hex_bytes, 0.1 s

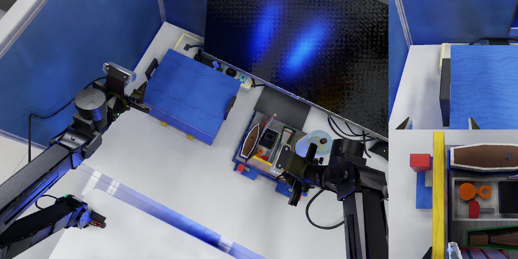R 239 711 87, -46 86 23, 44 0 90, 7. L -160 644 326, 42 37 83, 89 0 -46, 38. Camera 828, 0 96 28, 100 0 0

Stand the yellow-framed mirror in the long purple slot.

80380080B800800800FFF800800800800800800918
